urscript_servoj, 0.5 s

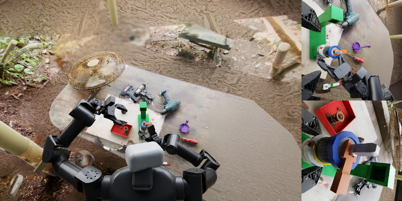R joints -29 -37 50 -127 -71 45 -48, 453 9 90, 71 40 -58, 50 -87 1, 63. L joints -60 58 -35 -117 39 57 -68, 444 114 297, 5 -76 -64, -100 -7 0, 84. Camera -123 -17 1357, 55 -2 -83, 0 -100 2
servoj([-0.5116, -0.6405, 0.8709, -2.2215, -1.2469, 0.7891, -0.8337]) # right
rq_move(81) # right
servoj([-1.0444, 1.0061, -0.6122, -2.0369, 0.6894, 0.9903, -1.1928]) # left
rq_move(23) # left

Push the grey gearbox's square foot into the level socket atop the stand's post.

servoj([-0.5902, -0.6875, 0.9575, -2.2518, -1.0745, 0.8303, -0.7105]) # right
rq_move(196) # right
rq_move(21) # left
